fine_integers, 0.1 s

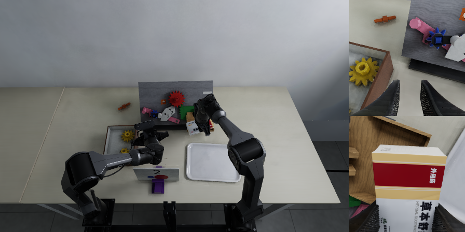R 385 -133 139, 16 4 -99, -92 -34 -17, 54. L 315 109 174, 75 27 -61, 33 -94 -1, 26. Camera -168 -41 1030, 56 3 -83, 4 -100 -1
38500,-13331,13946,-24684,17160,-1660,5408,31531,10917,17361,-26407,-4444,-13029,2551

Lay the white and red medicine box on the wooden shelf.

42732,-14032,13427,-21694,20200,-2231,4957,31390,10902,17225,-26443,-4542,-12948,2560
